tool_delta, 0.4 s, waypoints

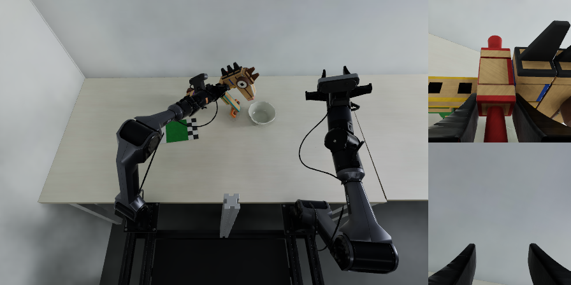R 354 490 503, 14 -5 99, 92 -36 -15, 47. L 29 735 670, 56 39 74, 73 -65 -21, 31. Camera 934, 0 88 48, 100 0 0

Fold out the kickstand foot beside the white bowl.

R500500500500500500501 L490507509500503498469
